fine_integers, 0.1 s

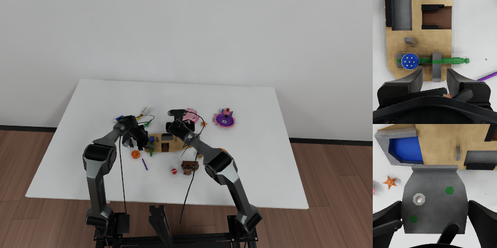R 472 -14 124, 58 -8 -81, 0 100 -10, 95. L 400 175 58, 4 -26 -97, -100 -7 -2, 35. Camera -156 -22 1053, 57 -2 -82, 1 -100 3
47226,-1410,12450,-385,25233,-1221,9492,39982,17547,5790,21629,-20221,3053,3505

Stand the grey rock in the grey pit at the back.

47225,-1409,12459,-383,25241,-1236,5413,39618,17463,4823,21565,-20217,2914,3476
